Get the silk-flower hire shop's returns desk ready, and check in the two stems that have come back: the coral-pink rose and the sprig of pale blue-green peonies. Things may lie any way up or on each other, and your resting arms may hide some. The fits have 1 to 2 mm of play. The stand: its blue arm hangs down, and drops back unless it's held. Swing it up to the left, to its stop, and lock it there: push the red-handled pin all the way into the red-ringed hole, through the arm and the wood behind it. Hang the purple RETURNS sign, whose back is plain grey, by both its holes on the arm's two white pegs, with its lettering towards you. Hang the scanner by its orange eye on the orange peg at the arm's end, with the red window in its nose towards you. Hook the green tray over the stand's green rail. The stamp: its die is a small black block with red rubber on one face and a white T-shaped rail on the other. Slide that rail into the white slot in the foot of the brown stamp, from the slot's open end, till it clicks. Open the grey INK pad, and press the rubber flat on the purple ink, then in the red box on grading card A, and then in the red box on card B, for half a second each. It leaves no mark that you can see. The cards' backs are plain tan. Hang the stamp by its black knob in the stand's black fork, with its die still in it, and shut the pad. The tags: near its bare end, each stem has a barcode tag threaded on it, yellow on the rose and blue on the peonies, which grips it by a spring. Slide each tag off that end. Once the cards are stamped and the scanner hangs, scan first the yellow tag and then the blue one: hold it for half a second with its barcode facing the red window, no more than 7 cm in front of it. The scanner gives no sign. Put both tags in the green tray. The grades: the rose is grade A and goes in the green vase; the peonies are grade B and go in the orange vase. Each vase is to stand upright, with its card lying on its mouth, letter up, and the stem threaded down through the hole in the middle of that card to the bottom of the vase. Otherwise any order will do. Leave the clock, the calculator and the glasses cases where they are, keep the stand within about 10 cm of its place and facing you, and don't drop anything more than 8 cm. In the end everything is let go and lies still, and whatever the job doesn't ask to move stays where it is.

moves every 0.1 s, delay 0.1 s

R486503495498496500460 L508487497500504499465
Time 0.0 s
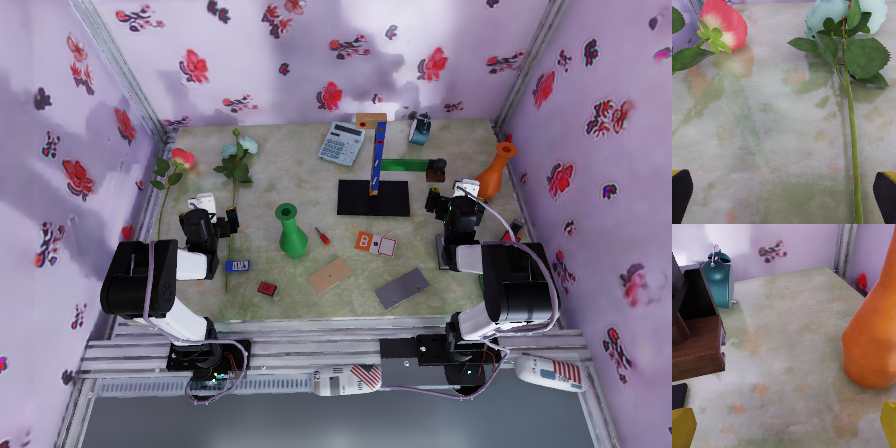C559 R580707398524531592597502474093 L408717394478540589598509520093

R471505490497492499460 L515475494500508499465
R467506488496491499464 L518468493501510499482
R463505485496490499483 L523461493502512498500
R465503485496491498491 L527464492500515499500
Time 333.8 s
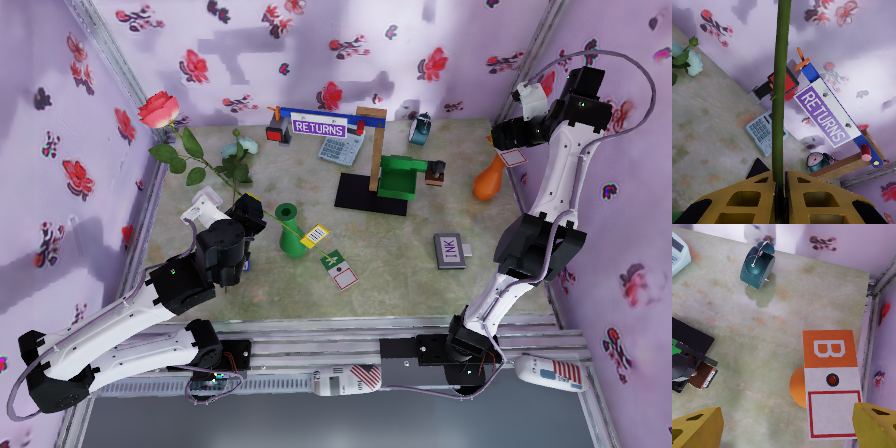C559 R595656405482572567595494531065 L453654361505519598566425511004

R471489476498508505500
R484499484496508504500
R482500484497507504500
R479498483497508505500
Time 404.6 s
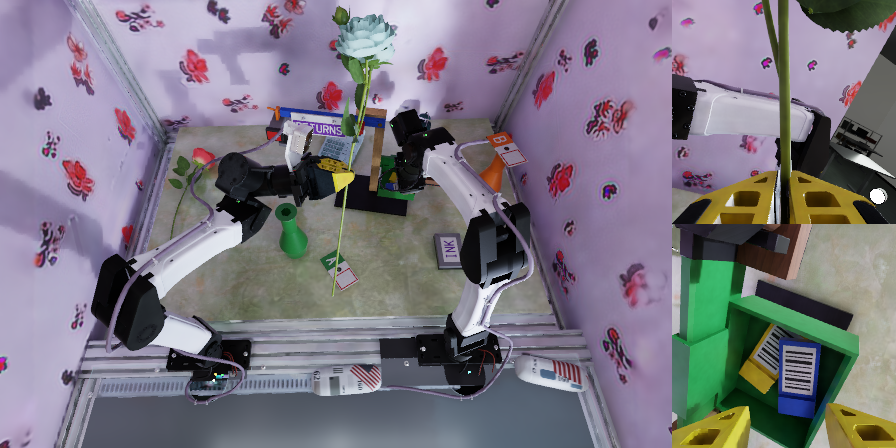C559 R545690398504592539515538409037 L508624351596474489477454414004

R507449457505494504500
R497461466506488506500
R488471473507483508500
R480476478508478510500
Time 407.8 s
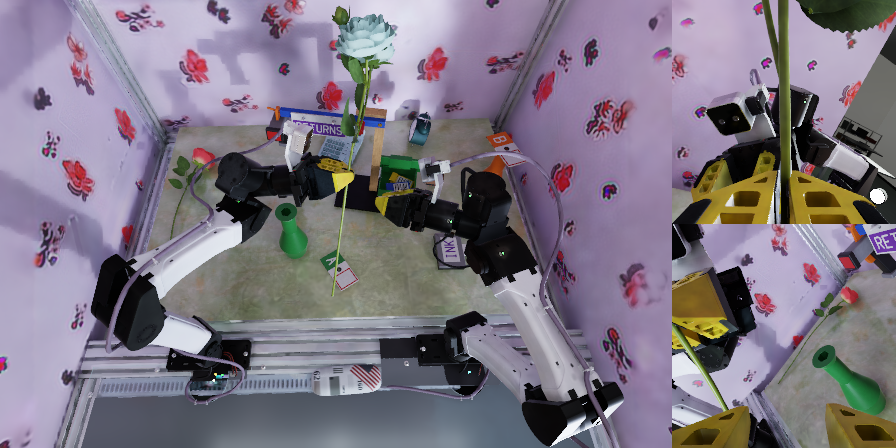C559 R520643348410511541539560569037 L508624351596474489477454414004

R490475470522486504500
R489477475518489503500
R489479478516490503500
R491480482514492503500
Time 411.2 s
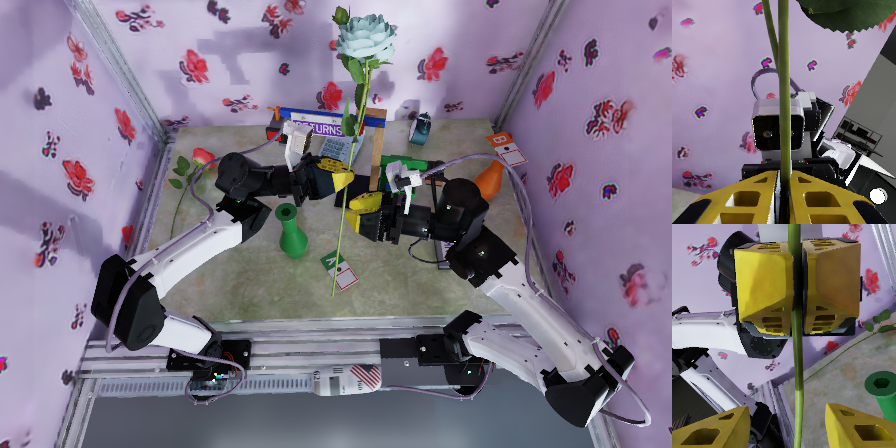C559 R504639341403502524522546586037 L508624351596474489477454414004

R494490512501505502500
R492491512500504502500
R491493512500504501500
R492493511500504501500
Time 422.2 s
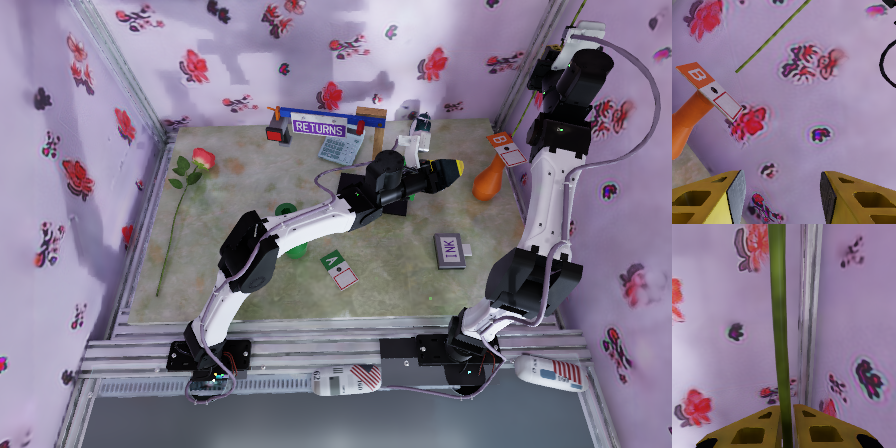C559 R609613418527498596596496473004 L566658384591500541527425439039

R510514507500504499497 L505511502
R509508504501504498497 L506510501
R509503503502504498497 L505509501
R509501502502504498497 L503506501
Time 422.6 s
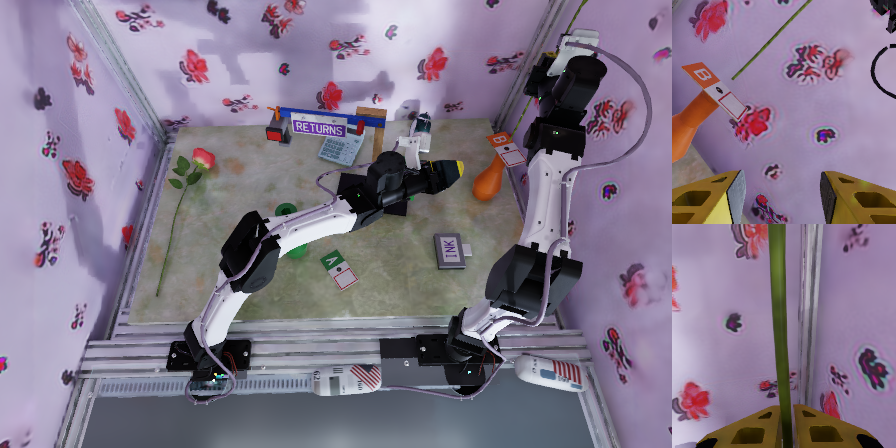C559 R610618419527500596596497473004 L567661385591501542529426439039

R508497501502504498497
R508497501502504498497 L500496501
R508498501501504498497 L500495500
R508498501501504498497 L500495500
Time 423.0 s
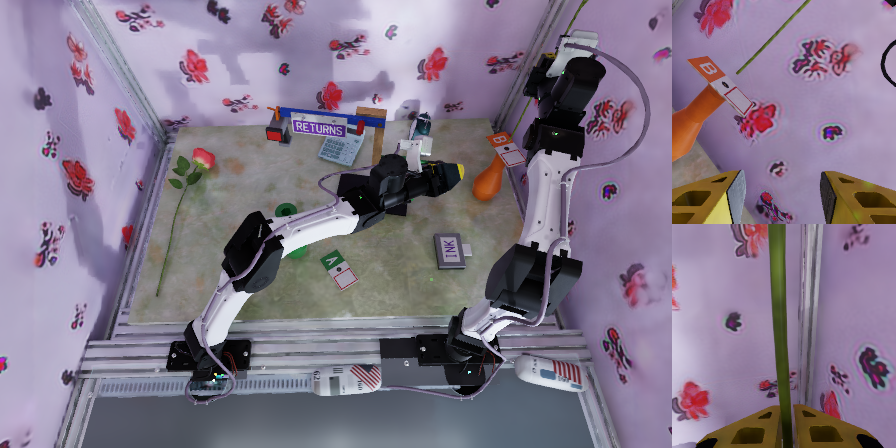C559 R610617419527499596596496473004 L568662385591502542529426440039

R508499501501503498497 L500495500
R506500502 L500497500
R505501502 L500498500
R502503503
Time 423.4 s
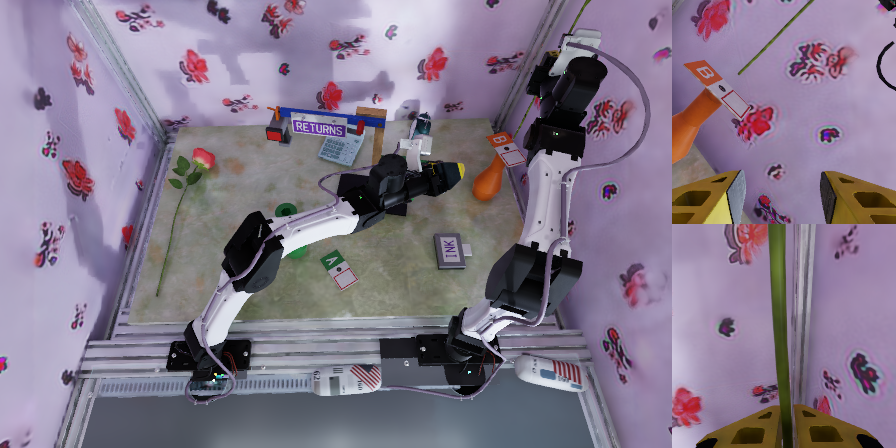C559 R611616419530497595595495470004 L568661385591500542528426439039

R501505503
R501505503
R501504502
R500503501
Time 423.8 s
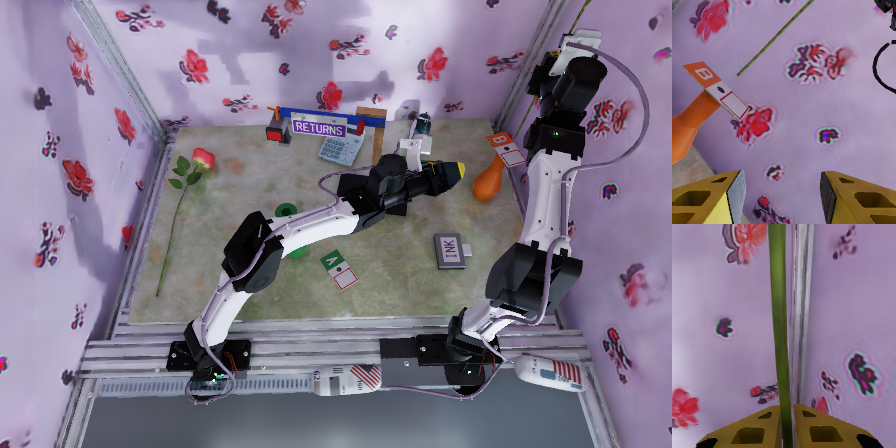C559 R612617419530497595595495470004 L568661385591500542528426439039

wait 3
R499503500
R499505500
R499508500
R499507499
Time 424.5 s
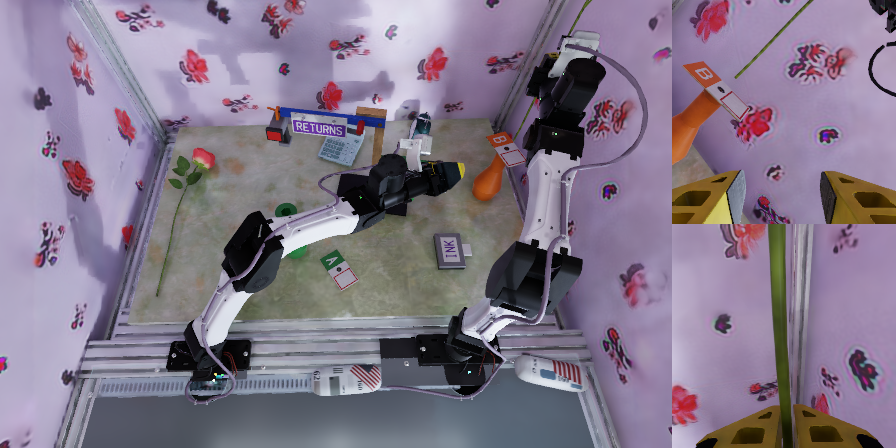C559 R612619420530499595595495470004 L568661385591500542528426439039

R498505498501500501497
R498501496
R497499495503500500497
R497498495504500500497
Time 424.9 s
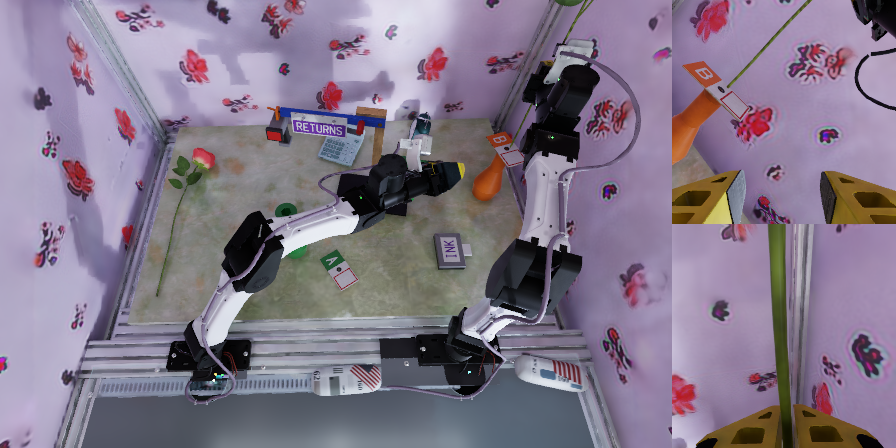C559 R612624421530501595595495470004 L568661385591500542528426439039

R496496493504500500497
R496495492504500500497
R496495492
R496495492
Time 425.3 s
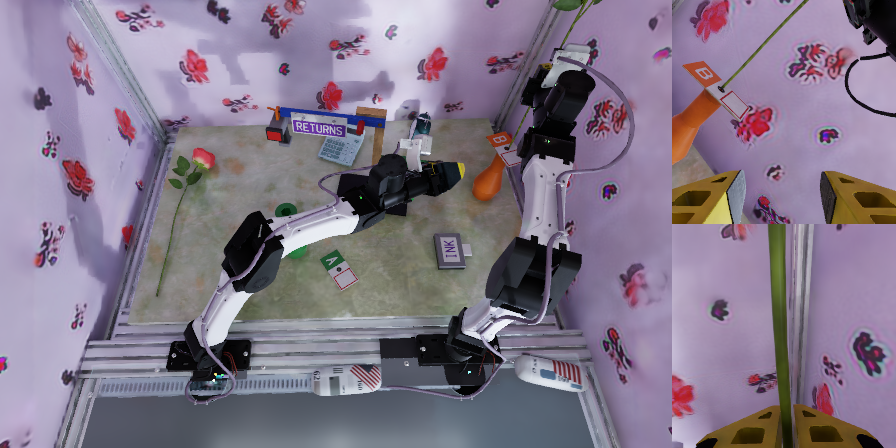C559 R613625421530498595595495470004 L568661385591500542528426439039

R496495492
R496495492
R496495492
R496495493
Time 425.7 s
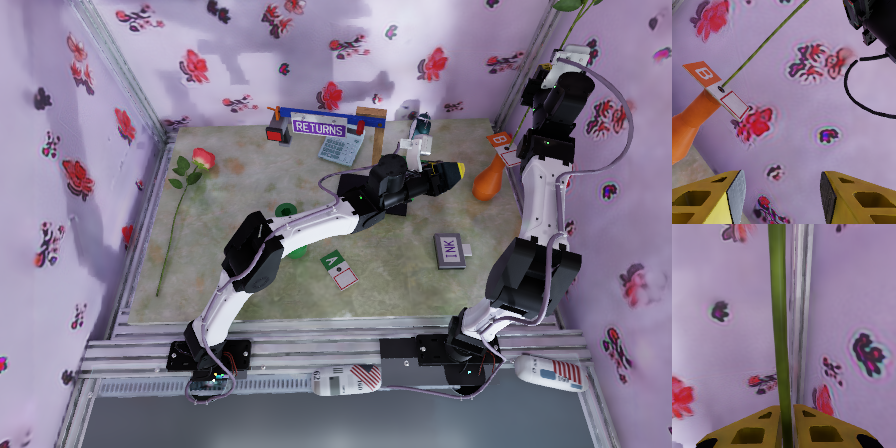C559 R612625421530498595595495470004 L568661385591500542528426439039

R497495494
R497496496
R498497497
hold
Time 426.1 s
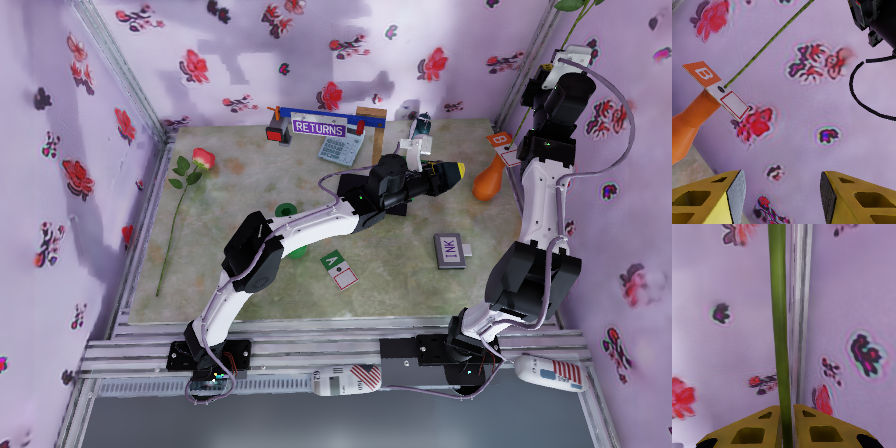C559 R612624419531497595595496469004 L568661385591500542528426439039

hold
hold
hold
hold
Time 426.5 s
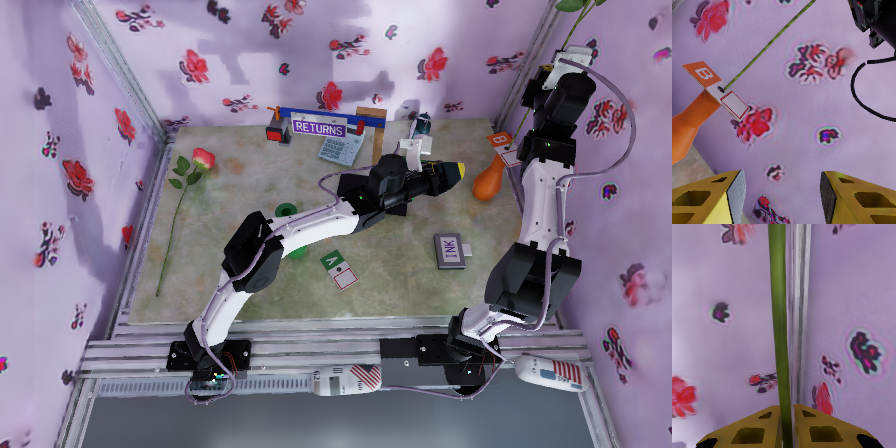C559 R612624419531498595595496469004 L568661385591500542528426439039

hold
R500499501501500501497
R501500501
hold
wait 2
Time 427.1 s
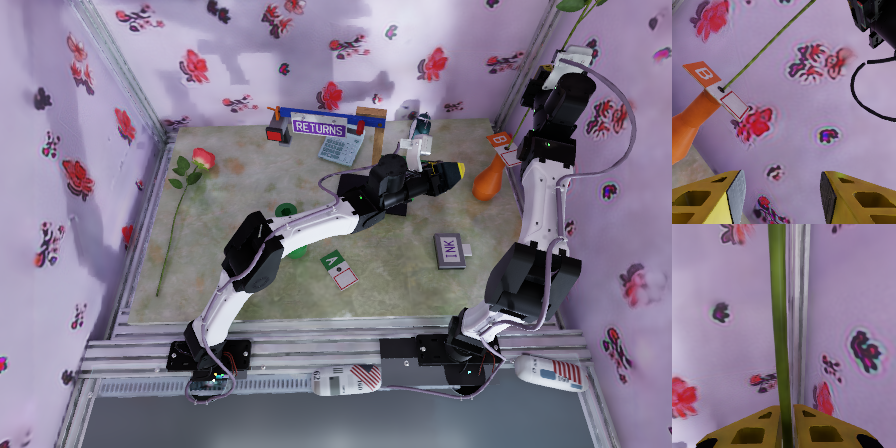C559 R612624419531498595595497469004 L568661385591500542528426439039

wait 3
R500501501
R500502501
R500503501
R500503501
R500502501
R500502501
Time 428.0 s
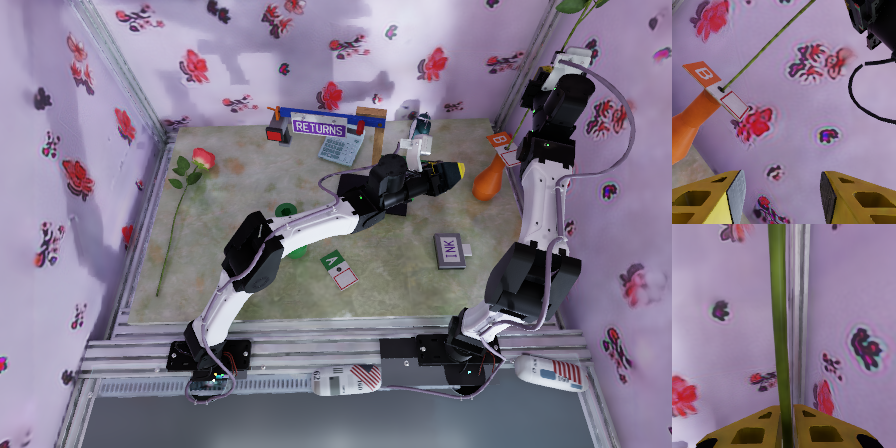C559 R612625419531498595595497469004 L568661385591500542528426439039

R500502500
R500503500
R500503500
R500501500
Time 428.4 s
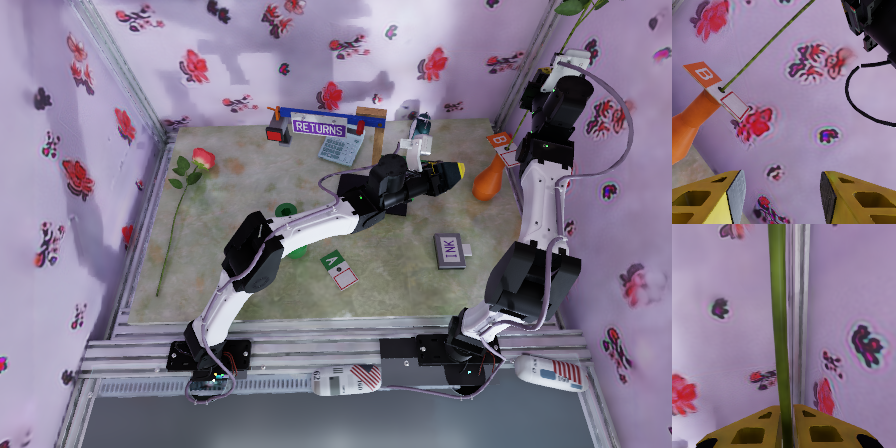C559 R612627419531499595595498469004 L568661385591500542528426439039

R500500500
R500500499
R500501499
R500502499
